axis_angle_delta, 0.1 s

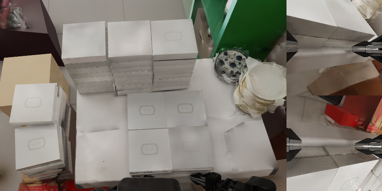R 221 -209 45, 32 73 -60, 82 9 56, 4. L 203 -12 47, 47 -65 -59, -82 -8 -56, 6. Camera 43 5 1232, 44 3 -90, 5 -100 -1

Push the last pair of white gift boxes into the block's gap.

right position: 1.6 0.1 -1.5; rotation: 0.42 -0.43 -0.80 0.6; gripper: 0.3
left position: 1.5 0.3 -1.7; rotation: 0.42 -0.07 0.91 0.5; gripper: 0.5
